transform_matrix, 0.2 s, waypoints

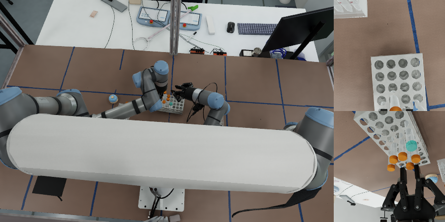R 504 -32 271, 48 69 -54, -82 58 0, 36. L 520 54 140, -2 3 -100, 98 -18 -3, 29. Camera -151 -27 1394, 42 3 -91, 7 -100 0
right matrix: -0.316 -0.816 0.485 0.504 -0.443 0.578 0.685 -0.032 -0.839 0.002 -0.544 0.271; gripper: 0.036
left matrix: 0.179 0.984 -0.023 0.520 0.984 -0.178 0.026 0.054 0.022 -0.028 -0.999 0.140; gripper: 0.029

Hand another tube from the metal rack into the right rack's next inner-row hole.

right gripper: 0.035
left matrix: 0.178 0.984 -0.024 0.519 0.984 -0.178 0.028 0.055 0.023 -0.029 -0.999 0.134
